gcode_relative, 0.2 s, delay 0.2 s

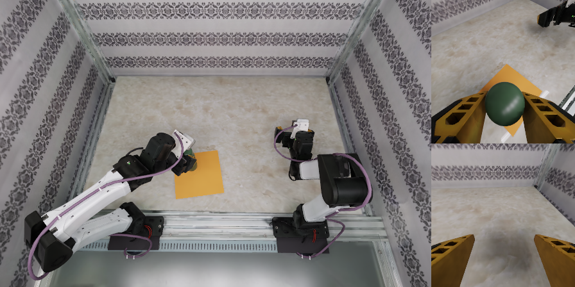R 380 -311 80, 92 -10 -37, -10 -99 1, 93. L 216 111 173, 55 -48 -69, -66 -75 0, 45. Camera -156 0 931, 48 1 -88, 1 -100 -1

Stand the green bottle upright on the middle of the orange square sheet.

T2 G91 G1 X-0.9 Y1.8 Z-17.5 A0.6 B0.4 C0.2 S25.1
